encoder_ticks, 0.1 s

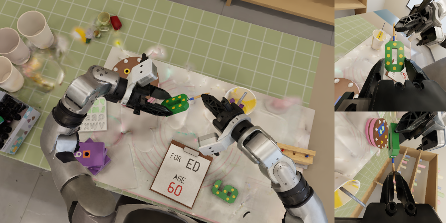R joints -55 -56 28 -23 -19 -7 43, 312 -4 209, 51 76 -40, 5 44 90, 4. L joints -56 59 -11 -1 -61 72 -58, 280 73 180, 8 -91 -41, -85 -28 45, 42. Camera 78 9 924, 24 8 -97, 31 -95 0
1426,1411,2366,1787,1835,1964,2542,4,1416,2722,1927,2034,1349,2864,1392,42

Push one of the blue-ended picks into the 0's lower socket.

1422,1414,2365,1781,1836,1971,2551,0,1416,2722,1927,2034,1349,2864,1392,0
